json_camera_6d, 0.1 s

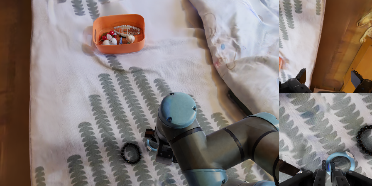R 80 165 719, 0 42 91, -97 -20 9, 9. L -384 59 336, -20 -3 98, -92 34 -18, 88. Camera 760, 0 -42 -91
{"right": {"position": [0.080, 0.165, 0.719], "rotation": [-0.224, 0.883, -0.414, -0.975, -0.203, 0.094], "gripper": 0.009}, "left": {"position": [-0.384, 0.059, 0.336], "rotation": [0.326, 0.941, 0.091, -0.925, 0.337, -0.176], "gripper": 0.088}}

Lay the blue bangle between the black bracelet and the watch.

{"right": {"position": [0.080, 0.165, 0.718], "rotation": [-0.222, 0.883, -0.414, -0.975, -0.202, 0.093], "gripper": 0.024}, "left": {"position": [-0.384, 0.059, 0.336], "rotation": [0.326, 0.941, 0.091, -0.925, 0.337, -0.176], "gripper": 0.088}}
